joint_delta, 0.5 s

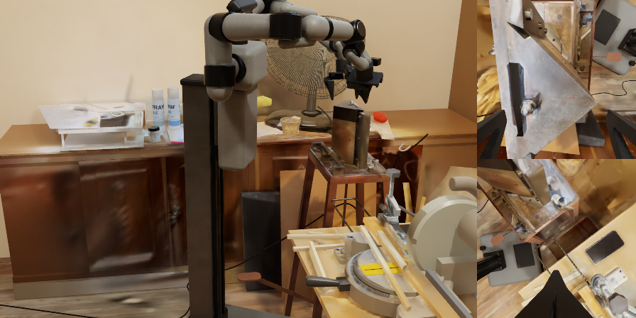R joints -95 25 -74 -100 74 55 -24, 436 100 424, 7 40 -91, 98 -18 0, 0. L joints -112 88 -108 -117 35 36 -55, 333 311 378, 11 -17 -98, -89 -46 -2, 89. Torso joints 720. Base. Camera 639 -1745 879, -31 89 -34, 94 33 0

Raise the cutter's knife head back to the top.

R500500500499500501500500 L506497498500503497508501 B500500500
